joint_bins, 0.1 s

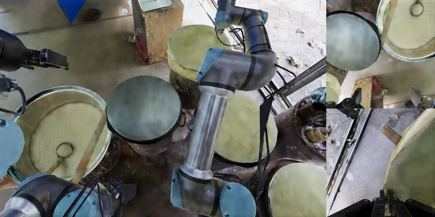R joints 74 -27 37 -120 -101 -62, 933 -432 93, 27 -28 -92, -64 66 -39, 9. L joints 71 -127 112 -103 -83 -15, 371 289 416, 47 -2 -88, 3 100 0, 88. Camera 80 2 750, 42 -4 -91, -4 -100 3

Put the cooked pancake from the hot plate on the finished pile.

128 128 128 128 128 128 2 128 128 128 128 128 128 255
